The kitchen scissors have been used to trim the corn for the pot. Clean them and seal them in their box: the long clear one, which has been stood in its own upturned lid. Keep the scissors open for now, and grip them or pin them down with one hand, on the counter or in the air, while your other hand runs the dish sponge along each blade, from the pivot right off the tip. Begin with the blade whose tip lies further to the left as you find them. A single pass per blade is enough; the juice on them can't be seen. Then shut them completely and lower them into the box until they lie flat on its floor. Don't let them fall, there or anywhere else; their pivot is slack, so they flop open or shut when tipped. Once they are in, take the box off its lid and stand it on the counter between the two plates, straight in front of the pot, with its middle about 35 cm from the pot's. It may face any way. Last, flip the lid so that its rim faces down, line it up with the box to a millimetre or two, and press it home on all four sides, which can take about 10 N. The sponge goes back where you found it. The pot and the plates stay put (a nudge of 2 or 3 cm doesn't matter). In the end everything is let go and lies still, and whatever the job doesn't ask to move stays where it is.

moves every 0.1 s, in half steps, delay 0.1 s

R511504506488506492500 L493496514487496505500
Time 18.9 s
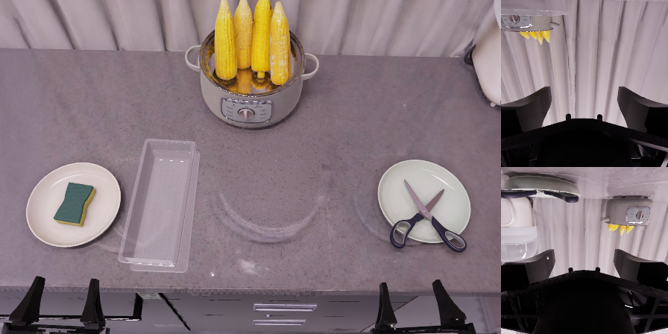C561 R568683295495506600400503495086 L424675295505491599400503505086

R523508510475512486500 L486490525473492508500
R531508513467516481500 L481484538463490510500
R536492516465516477500 L480468542465490514500
R535484518465514477494 L479466551465492514500
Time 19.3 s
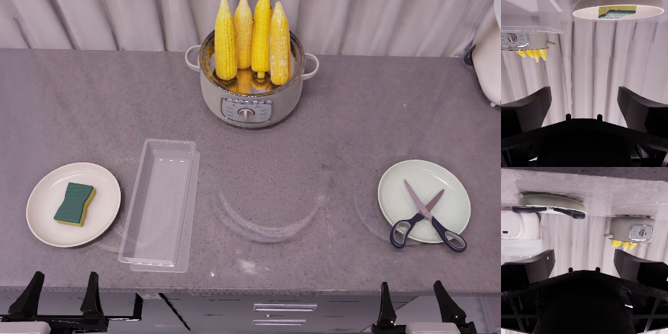C561 R571689295501522597400508499086 L422677299501509600400500501086

R534484521463512478494 L481472555464494512500
R535488523462508481494 L479478562463496510500
R536490525461506483500 L480482568463498510500
R535492529460502486500 L478490573462502508500
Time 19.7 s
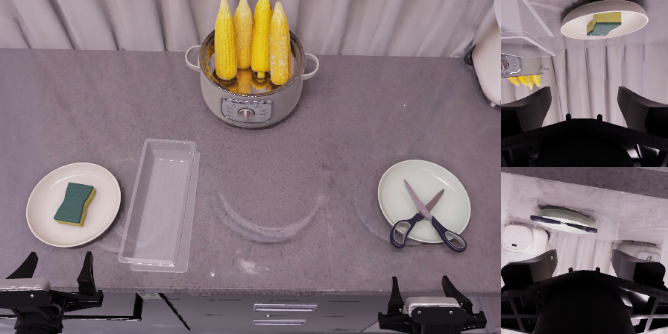C561 R576690297510544589402519502079 L419677307495532595400493498086

R534494532458496491500 L479494577463504504500
R532494537461490498494 L482502580464506501495
R528494543462484502494 L483508582465506499495
R516490535475486503500 L489500558478506500500
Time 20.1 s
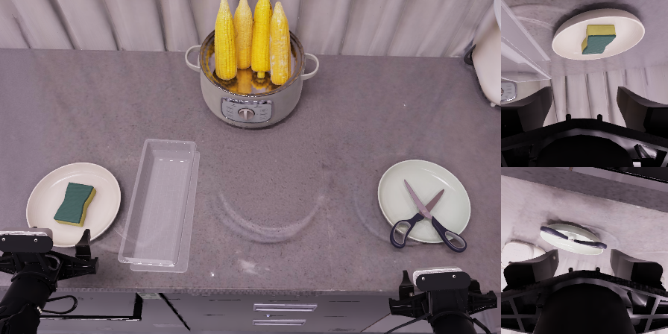C561 R582692301512564575403524495074 L415681318495555583401489502083

R518492536480484508500 L488504556480506497500
R524496540477482513500 L488512561477508496500
R520494539480482514500 L490508556481506495500
R525492546488478518492 L490514556480508493500
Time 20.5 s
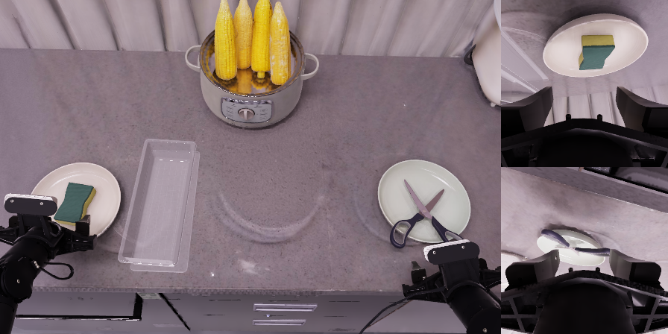C561 R588694308504577564403519483073 L411688329498570571401489508082

R530496548490478523492 L488518556481508490500
R530492548494474524500 L490518556481510490500
R511486534499480520500 L498502538490508491500
R504482526505482517500 L503496529493506492500
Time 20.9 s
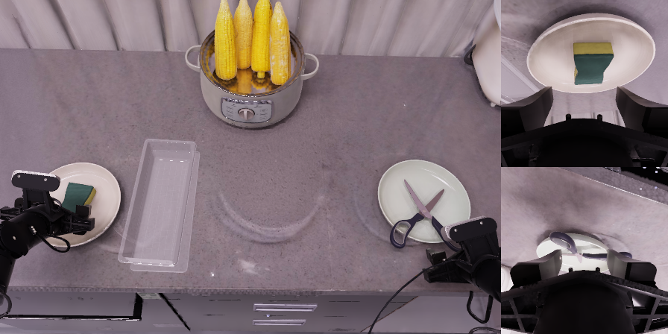C561 R595697314494581558404511474065 L408695336502578562401493512082

R503480525507484519500 L503494525494506491500
R505478524510484520500 L503492525496506489500
R501476523510484520500 L504488522496506491500
R493474520510486520500 L507484519499506492500
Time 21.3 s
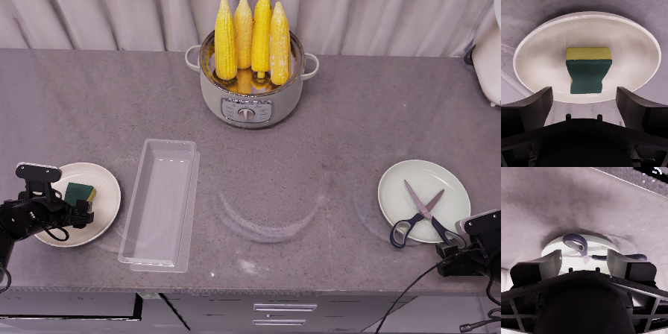C561 R602699318488581558405507470065 L406701340505583556401497515082

R486470519509486518500 L510480515499504492500
R482468516509486518500 L510476513501504491500
R482466516511486517500 L511474511501504491500
R482466516511486517500 L511474511501504491500
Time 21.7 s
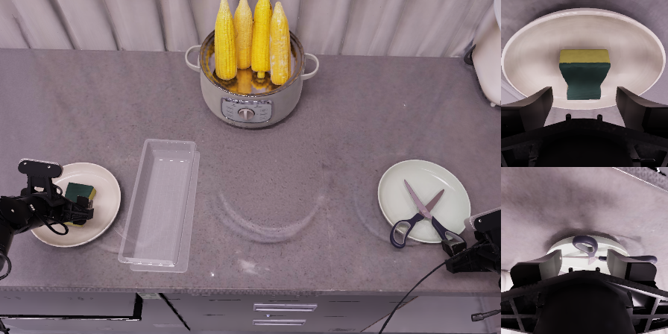C561 R605700320484580558406505467065 L405704342507584553401498516082

R482464514511488517500 L513474510501504491500
R477462511510490515500 L514468507503504492500
R471460507510490515500 L515464505504504494500
R468460506510490515500 L516460502506504493500
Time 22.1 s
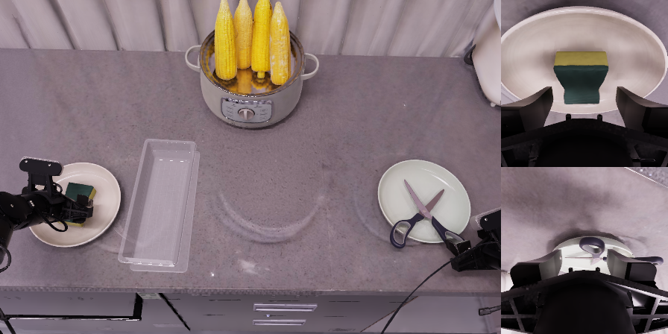C561 R607701321482579558406504466065 L405706343508585552401499516082

R468460506510490515500 L516460502506502493500
R466458507510490513500 L516460502506502493500
R466458507510490513500 L516460502506502493500
R467464504507492512500 L515464500504502494500
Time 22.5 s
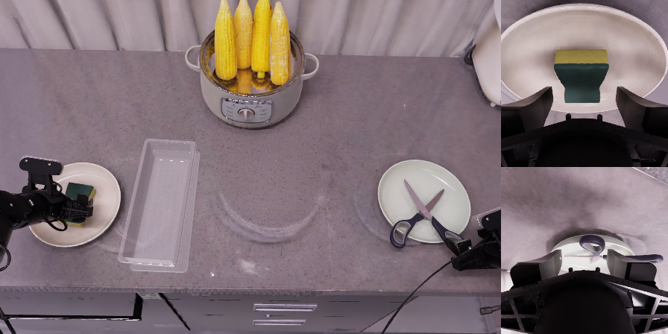C561 R606699322480578560406503466065 L405704344510585552401501517082

R471474498504492511500 L511472500
R477484496503494507495 L506484500
R483492496500496506500 L502494499
R492496497
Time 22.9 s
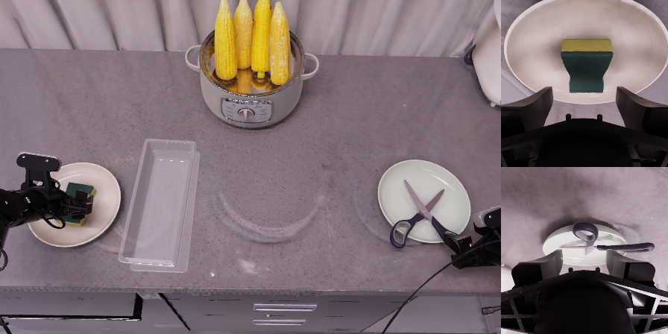C561 R603696322476576561407500463062 L406701344511584553402502518082

R495500498
hold
hold
hold
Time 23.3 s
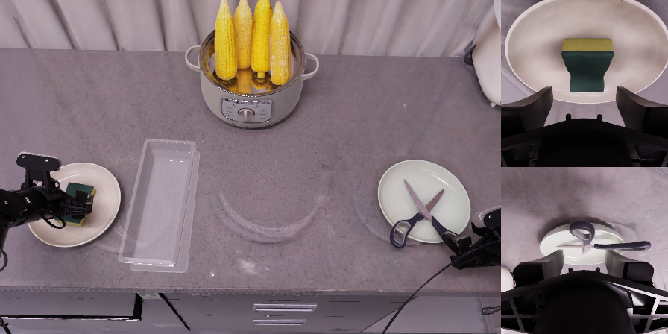C561 R603696322475576560407499463061 L407701344511584553402502518082

R500514500 L500520500
R500522500 L500536500
R500528500 L500544500
R502534499 L497550499
R504534499 L497548499
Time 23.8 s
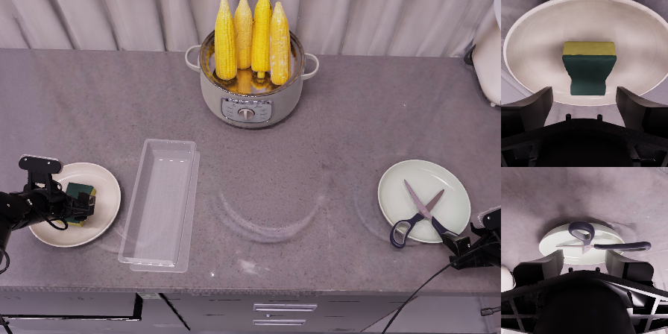C561 R602697322475575561407500462061 L407704344512583554402502518082

R502534499 L497544497
R501530497 L497538497
R501528497 L497536497
R501526497 L497534497
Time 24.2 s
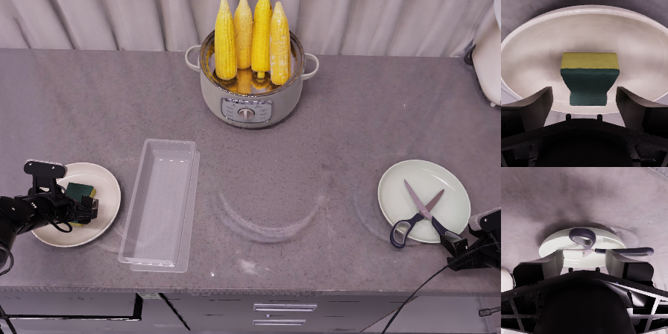C561 R602699322475575561407500463061 L407708344512583555402502518082

R501528497 L498536494
R499528496 L498536494
R499526496 L498532494
R499522496 L498526494
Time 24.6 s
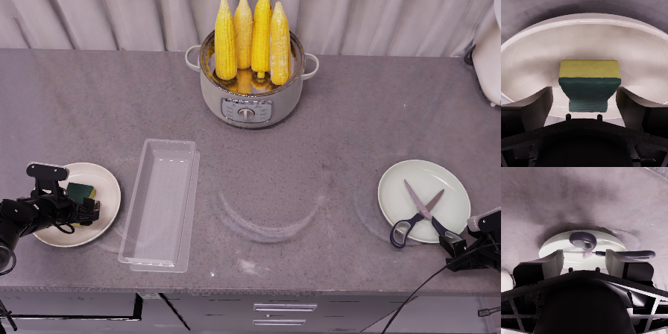C561 R603701322475575562407500463061 L407710345512583555402502518082

R499518496 L497522493
R499518496 L497520493
R499518496 L497520493
R499514496 L498516494
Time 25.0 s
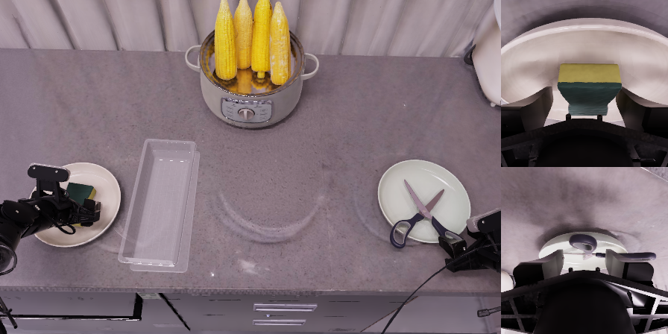C561 R603702322475575561407500463061 L407711344512583555402502518082

R499510498 L499510496
R499504498 L500510496
L500508496
L500508496
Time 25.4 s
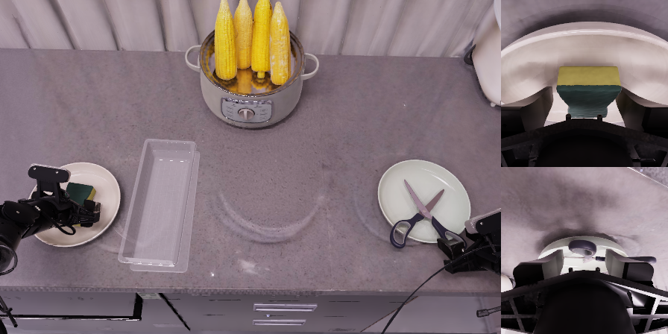C561 R603703322475576561407499463061 L407712344511583555402501518082

L502508495
L500508496
R500508500 L500498496
R500514500 L502490495
R500512500 L503490497497500499479
R500508500 L503492497497500499479
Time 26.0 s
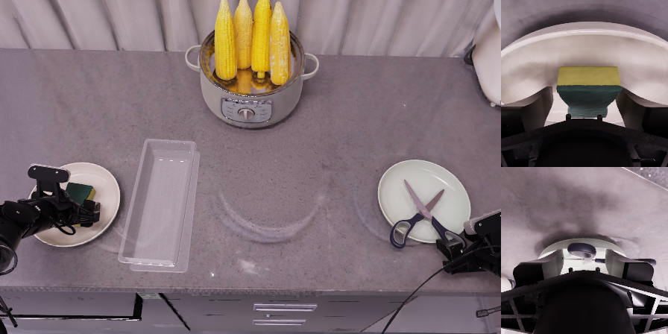C561 R602705322475576560407499463061 L406712344510583555401501517071

L506492498499502498489
L508492499
L508492499
L510492498
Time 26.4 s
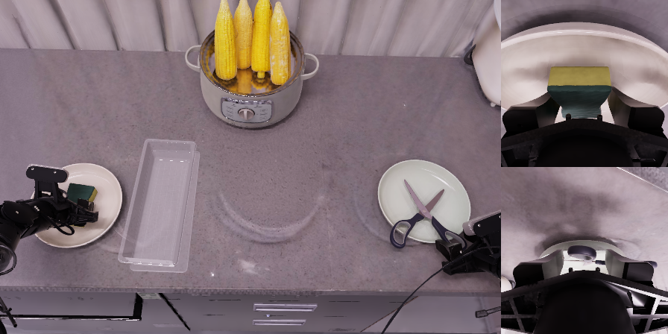C561 R602705322475576561407499463061 L406712344510583555401501517061

L508492499
R500500500500498500460 L508492499499502498473
R500500500500500500460 L506492500500502500473
R500498500500500500460 L503492501500500500486
R500498500500500500463 L499494503503500501494
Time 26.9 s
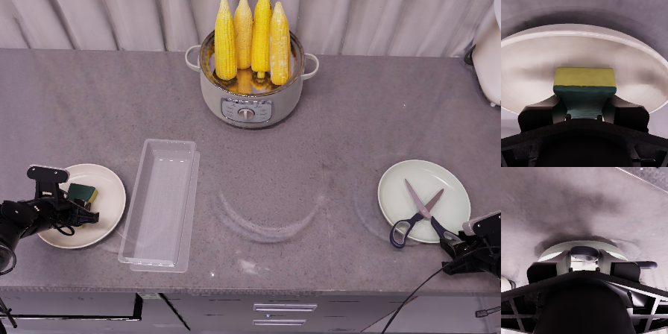C561 R603705322475576560407499463039 L407712343512584553402503517039

R500498500500500500463 L500494504503500501494
R500498500500500500463 L500494504503500503494
L500494504503500501504
L497496503
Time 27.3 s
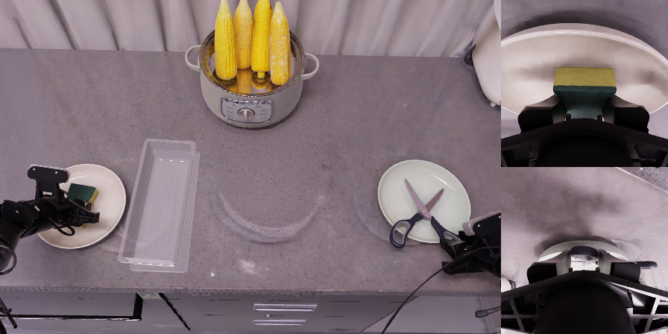C561 R603705322475576560407499463039 L407712343512584553402503518039

L496496501
L495496504
L494496502
L496496501
R500478500 L496472501
R500458500 L496448501
R500442500 L496430501
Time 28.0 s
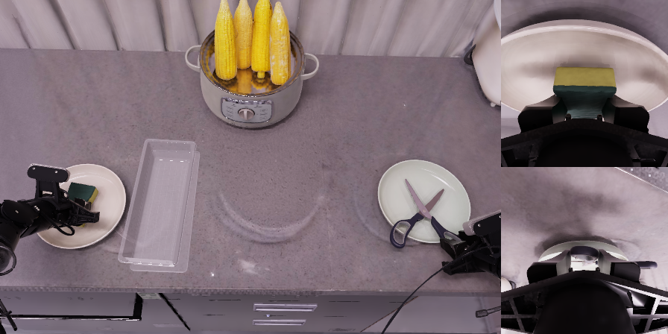C561 R603705322475576560407498463039 L407709343512584554402502518039

R499432503 L496424501
R499450503 L497450499
R498470501 L497476499
R501484502 L498494501
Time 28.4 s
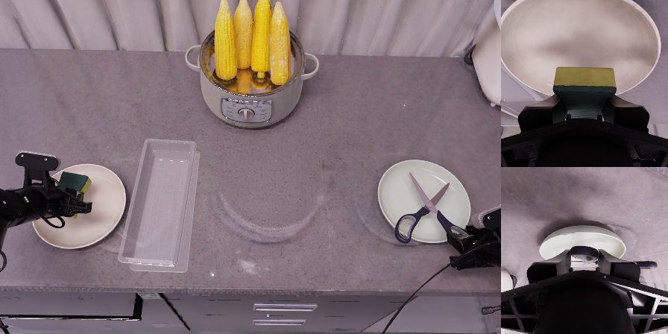C561 R603697321474576560407498463039 L407699344512583554402502518039

R501488504
R501488504 L497498503
R501486504 L497498503
R501488504 L497498503
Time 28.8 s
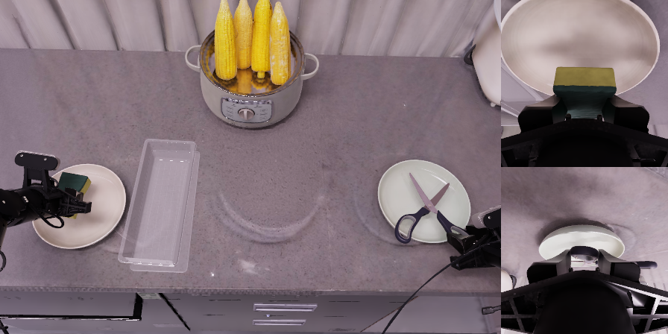C561 R602697321474576560407498463039 L407699344512584553402502518039

R501492504
hold
hold
hold
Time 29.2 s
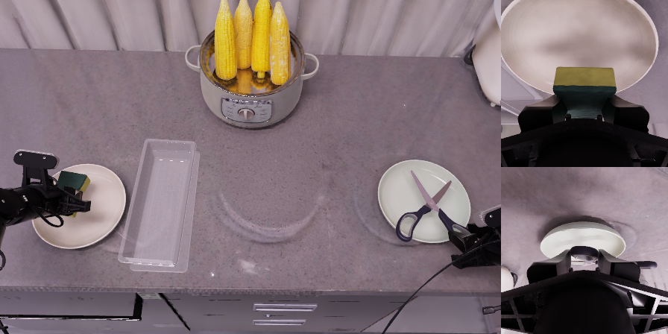C561 R603695322475576560407499463039 L407698344511583554402502518039

hold
R470494501500496500490 L520492496500506500500
R442486499502492499490 L541478495500512500500
R419482498500488500490 L559468492502516499500
R440494496498492501490 L545472495503512501500
R440502496496492501490 L546472492503512501500
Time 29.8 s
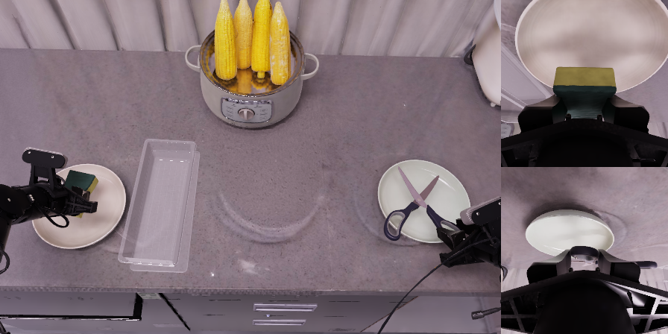C561 R594691322473575560409501458039 L412696343515584553403502523039

R431508495496492501490 L551470488503514501500
R419508496496492501490 L561466486504518500500
R445510498 L545474489504512499500
R449516501497496499490 L546476492504512499500
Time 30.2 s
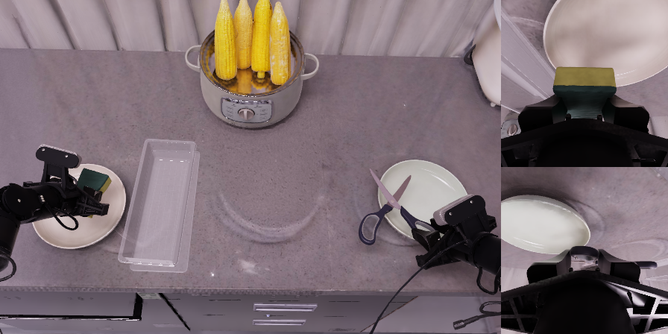C561 R581690322467575557413498451039 L420692341518583552405502531039

R445522502499496496490 L555478493504514499500
R430526502499494496490 L567476495504518499500
R451522502 L548482496502514499500
R454522503499498498490 L549484498502512499500
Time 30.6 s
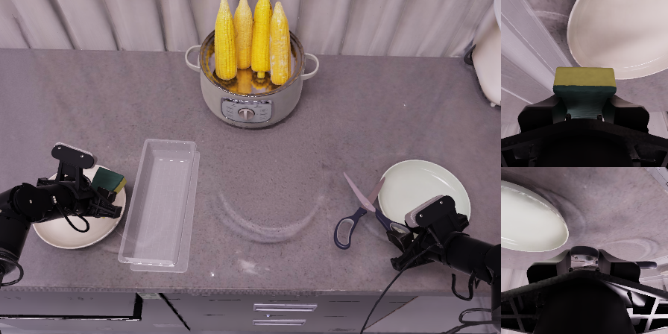C561 R569691321463575555416498446039 L429689340523583551408502538039

R446522504501498497490 L557486497503514501500
R433526505500494496490 L568484497504516500500
R455522505 L549488498504512499500
R456520509501500497490 L551486497504512499500
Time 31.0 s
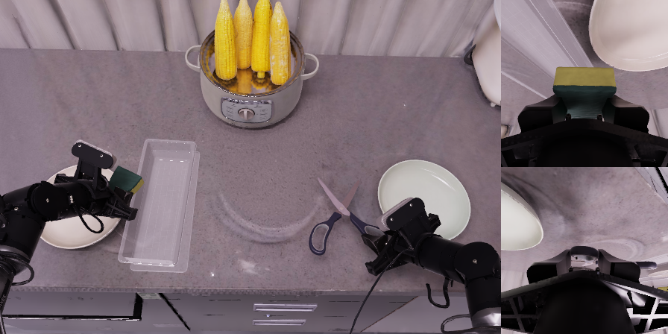C561 R556694320459576551420498440039 L438687340527582550411502546039

R448522510500498496490 L556486495504514499500
R435524509502496495490 L568486492504518499500
R458522508 L550490495504512499500
R459526512502500495490 L551490493504512499500
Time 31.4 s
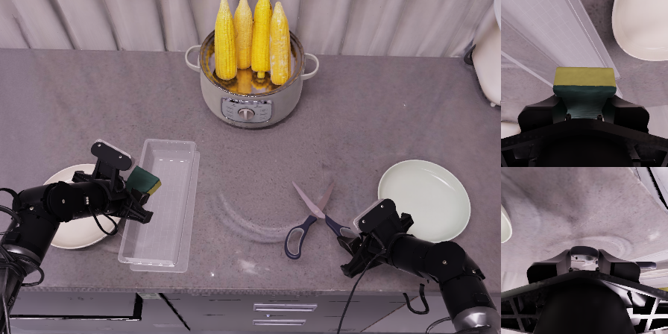C561 R546695320457575550423497436039 L446686339531582548415502552039

R452532515502498493490 L560488489504514499500
R441536515502496493490 L568486488504516499500
R461550515502498493490 L577488487504520499500
R484562515503502492490 L583494486504520499500
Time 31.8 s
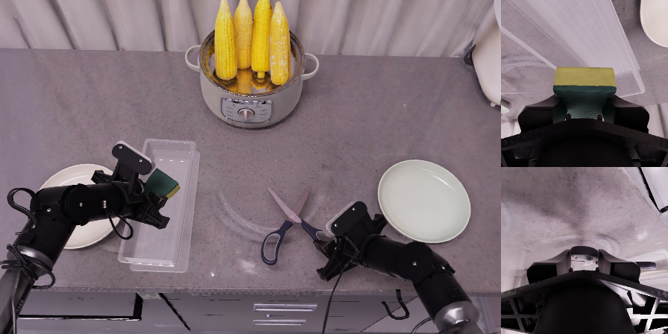C561 R535698319454576546426496432039 L456684336536581546420502560039

R502558516506506493490 L569498490503518497500
R509556518506506493490 L571508494503518497500
R513552516505504491490 L571510500504518499500
R516550513504502490490 L572510504505516496500
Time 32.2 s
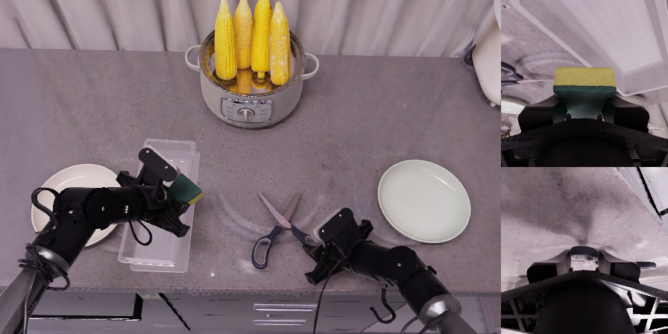C561 R532706320453575547426495433039 L469685333541581541428502569039

R517538510504502490490 L550504508505510496500
R517534506503502490490 L542502507505508496500
R516534502499504492490 L539502506505508496500
R517534500498502490490 L541502505507508495500
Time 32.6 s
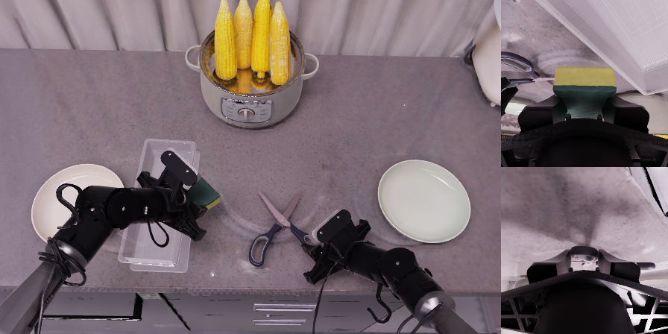C561 R532708322453574549426498433039 L475686333544581539431502573039

R516536498496502491490 L536502505507508495500
R516536498496502491490 L533500506507506495500
R517536495496502491490 L528500506505506496500
R517536495496502491490 L526498507505504496500
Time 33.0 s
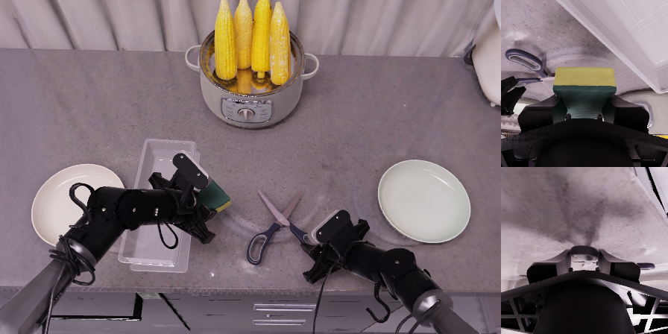C561 R532709322453573550426499432039 L479687332546581537434503576039

R517536495494502491490 L526498505506504498500
R517536495494504491490 L526498505506504498500
R517534493494504491490 L520496507505504496500
R517532493494502491490 L514494507505502496500
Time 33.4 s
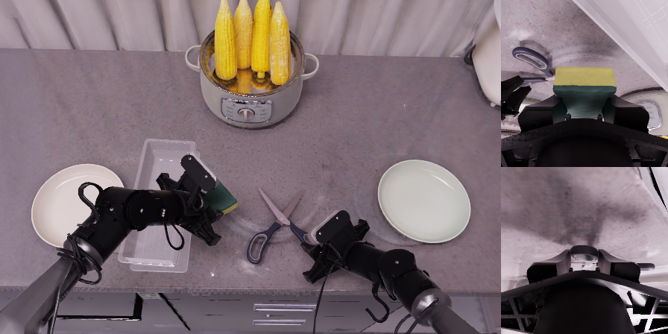C561 R532710323454573551426499433039 L482688332547581536437503577039

R517530493494502491490 L510494509506500498500
R516530492494502491490 L507494508506500498500
R516530492494502491490 L507494508505500496500
R514526492494502491490 L507494508506500498500
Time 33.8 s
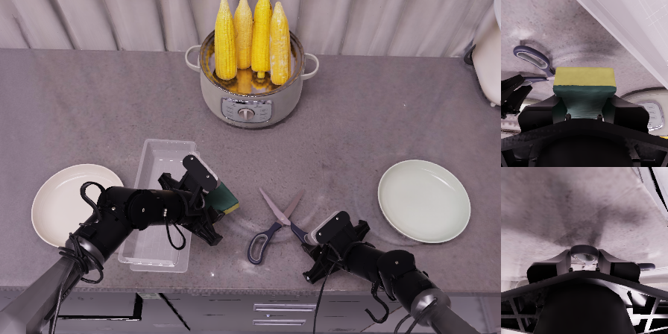C561 R532711323455573550425500433039 L483688332547580536437503578039

R510518494496500495490 L507496506
R506510498 L506498504
R504506499
R504504499
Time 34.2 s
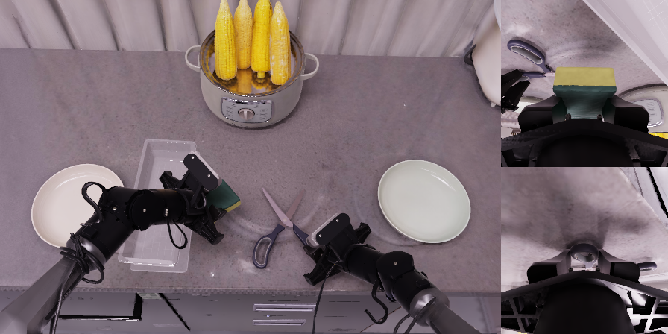C561 R533713322456575550425500434039 L484688333548579537437502577039

R504506499
R504506499
R504504499 L527512504499504503500
R504504499 L552524507497510508500
R504504499 L566532508496512510500
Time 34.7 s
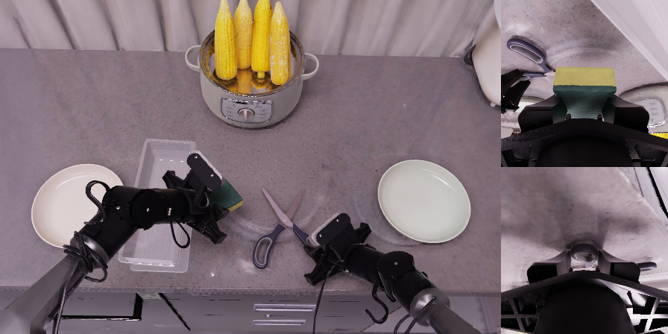C561 R534713322456575550425500434039 L486688333548579537438501579039

R504504499 L567540506494510513500
R503504497 L567542501494510513500
R502504499 L564540498494510513500
R502504499 L562540493495510515500
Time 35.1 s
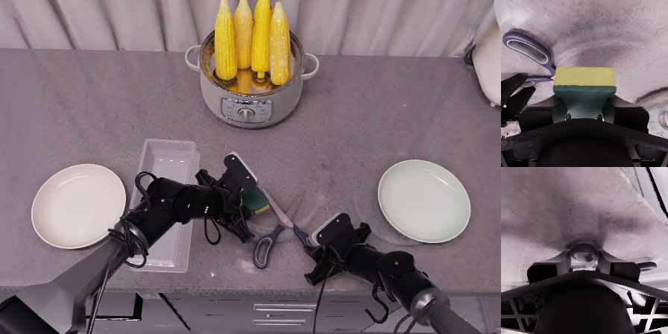C561 R534713322456575550425500434039 L501697335546583531445500583039

R502504499 L562540488497510514500
R501504497 L558538488499510513500
R501504497 L542542487498508512500
R502504499 L527548492500504511500
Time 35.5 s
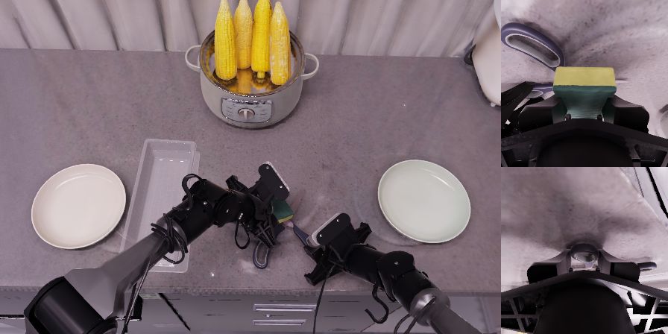C561 R534713322456575550425500434039 L512705333543587526450498587039

R501504497 L509546494500502506500
R502504499 L498542501
R502504499 L492528501
R502504499 L488526496
